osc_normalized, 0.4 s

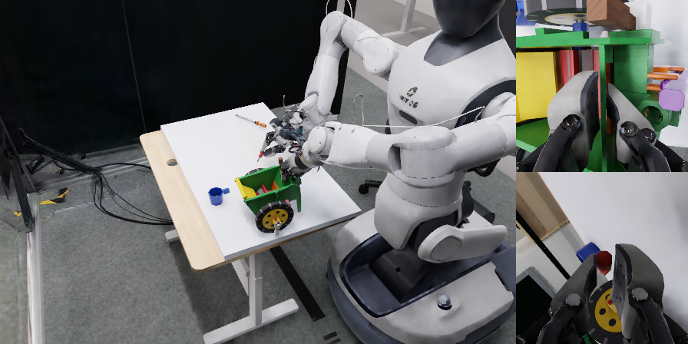R 354 -411 71, 77 -15 -62, -51 43 -74, 11. L 389 -184 142, 26 -55 -80, -93 10 -36, 4. Camera 880 695 971, -32 -71 -63, -91 41 0

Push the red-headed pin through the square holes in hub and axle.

[0.045, 0.072, 0.051, -0.284, -0.194, 0.302, 1.00, 0.000, 0.000, 0.000, 0.000, 0.000, 0.000, 1.00]
